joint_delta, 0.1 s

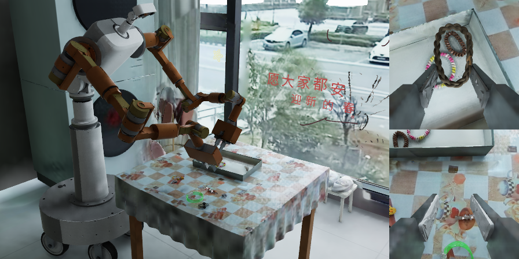R joints 10 51 15 -86 67 48 -10, 502 -109 99, 16 50 -85, 95 -30 0, 34. L joints 3 83 -67 -67 -54 100 83, 453 149 73, -31 -44 -84, -81 59 -1, 33. Camera 999 -1677 881, -32 88 -34, 94 34 0

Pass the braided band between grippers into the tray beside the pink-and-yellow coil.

R500500500500500500500499 L531484447461523546533497
